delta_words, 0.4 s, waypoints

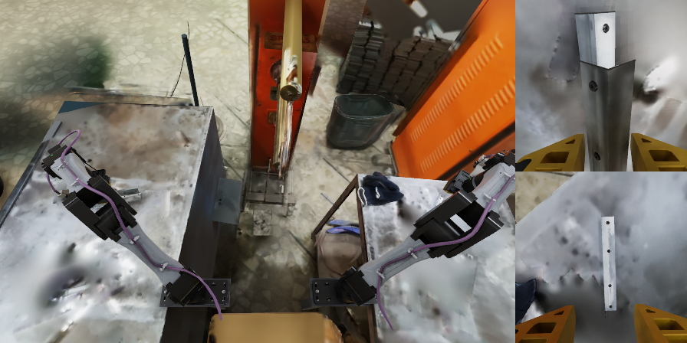R 642 782 358, 14 97 20, 76 2 -65, 35. L -524 866 391, 2 100 3, -17 -3 98, 26. Camera 921, 1 87 49, 100 -1 0

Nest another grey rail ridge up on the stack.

R down 20 near 10 tipnear 4 ccw 2 tipleft 2 open 1 L left 2 down 3 near 4 tipnear 1 close 26
